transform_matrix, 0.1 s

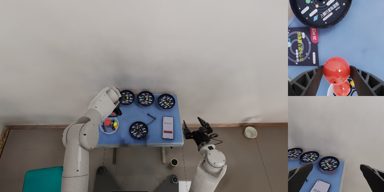R 453 -302 245, 93 27 -27, 28 -96 1, 82. L 582 155 76, 13 2 -99, -70 -71 -10, 43. Camera 59 -31 1197, 50 -1 -87, 2 -100 2
right matrix: 0.257 0.279 0.925 0.453 0.085 -0.960 0.266 -0.302 0.963 0.010 -0.270 0.245; gripper: 0.082
left matrix: 0.703 -0.700 0.127 0.582 -0.707 -0.707 0.020 0.155 0.076 -0.104 -0.992 0.076; gripper: 0.043

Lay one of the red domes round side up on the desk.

left matrix: 0.663 -0.735 0.144 0.588 -0.744 -0.667 0.022 0.154 0.080 -0.122 -0.989 0.051; gripper: 0.032
